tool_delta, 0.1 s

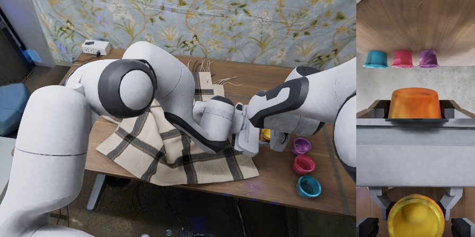R 330 671 446, -1 100 2, 24 -1 97, 77. L 322 698 450, 95 22 -24, 24 0 97, 51. Camera 807, 0 80 60, 100 0 0

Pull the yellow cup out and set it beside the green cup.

R500501498500500500501 L500500500500500500496
